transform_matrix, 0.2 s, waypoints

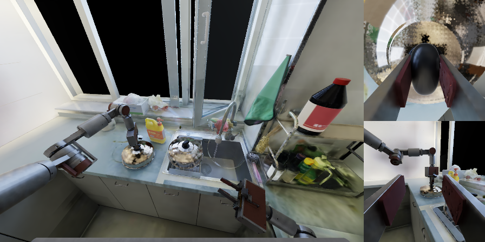R 301 -154 465, 46 86 22, 88 -47 -1, 42. L 653 347 338, 0 0 -100, -97 -25 0, 26. Base. Camera 55 0 972, 82 2 -58, 1 -100 -3
right matrix: -0.100 0.882 0.460 0.301 -0.200 -0.471 0.859 -0.154 0.975 -0.006 0.224 0.465; gripper: 0.042
left matrix: 0.252 -0.968 -0.003 0.653 -0.968 -0.252 -0.001 0.347 0.001 0.003 -1.000 0.338; gripper: 0.026
base: 0.000 0.000 0.000

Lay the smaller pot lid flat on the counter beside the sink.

right matrix: -0.100 0.882 0.460 0.301 -0.200 -0.471 0.859 -0.153 0.975 -0.006 0.224 0.465
left matrix: 0.254 -0.967 -0.007 0.652 -0.967 -0.254 0.003 0.348 -0.005 0.006 -1.000 0.334; gripper: 0.000
